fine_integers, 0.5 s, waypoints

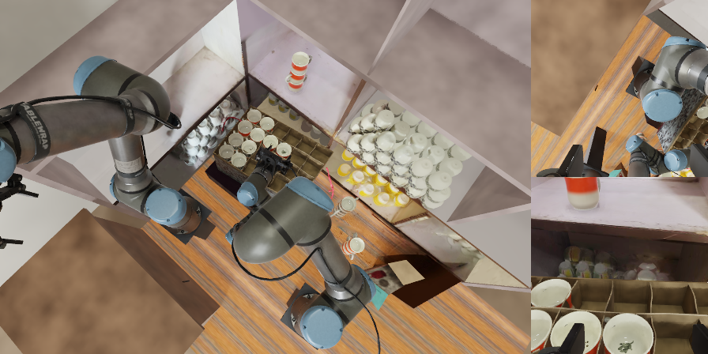R 449 151 434, 85 9 -51, 11 -99 1, 87. L -163 365 1017, 9 -15 -98, 86 50 0, 87. Camera 47 -66 1603, 23 17 -96, 59 -81 0
44918,15081,43424,-26882,-1548,-15219,8715,-16337,36478,101696,14866,25895,-1321,8733

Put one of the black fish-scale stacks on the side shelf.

28746,4039,37483,-27710,-306,-14673,8715,-16320,36485,101700,14864,25890,-1314,8735
